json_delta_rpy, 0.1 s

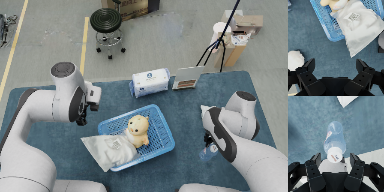R 235 -331 178, -34 8 -94, -24 -97 0, 60. L 329 254 305, -1 2 -100, -100 2 1, 85. Camera -11 4 1142, 46 1 -89, 4 -100 1

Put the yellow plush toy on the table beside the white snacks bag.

{"right": {"position": {"x": 0.8, "y": 9.4, "z": 13.9}, "rotation": {"roll": -0.1, "pitch": -0.1, "yaw": 0.7}, "grip": 0.70}}
